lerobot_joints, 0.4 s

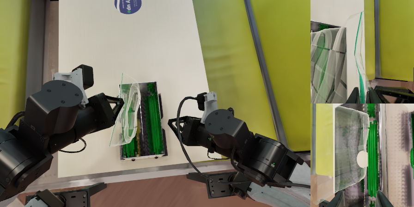R joints 48 55 54 -40 -2 61, 195 -87 243, 48 59 -65, -1 -74 -67, 28. L joints -43 72 86 -55 6 -58, 237 59 340, 47 -60 -65, 0 -73 68, 8. Camera 89 10 826, 27 -8 -96, -11 -99 5
{"right_j1.pos": 47.7, "right_j2.pos": 54.7, "right_j3.pos": 54.5, "right_j4.pos": -40.5, "right_j5.pos": -2.3, "right_j6.pos": 60.7, "right_grip.pos": 28, "left_j1.pos": -43.4, "left_j2.pos": 72.3, "left_j3.pos": 86.4, "left_j4.pos": -54.8, "left_j5.pos": 6.4, "left_j6.pos": -57.6, "left_grip.pos": 8}

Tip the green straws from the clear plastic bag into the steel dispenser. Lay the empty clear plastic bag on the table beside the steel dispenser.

{"right_j1.pos": 47.7, "right_j2.pos": 54.7, "right_j3.pos": 54.5, "right_j4.pos": -40.5, "right_j5.pos": -2.3, "right_j6.pos": 60.7, "right_grip.pos": 29, "left_j1.pos": -42.7, "left_j2.pos": 72.7, "left_j3.pos": 88.3, "left_j4.pos": -56.2, "left_j5.pos": 6.9, "left_j6.pos": -57.1, "left_grip.pos": 0}
